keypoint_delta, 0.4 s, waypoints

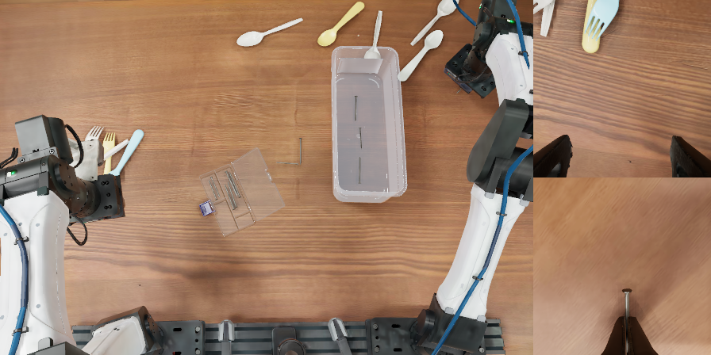R 429 886 494, 18 97 17, 67 0 -74, 1. L -288 755 190, -3 99 15, 99 0 17, 60. Camera 901, -1 95 30, 100 1 0

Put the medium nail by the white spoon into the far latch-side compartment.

R472387480496500498493500509 L500500500504500500495500499
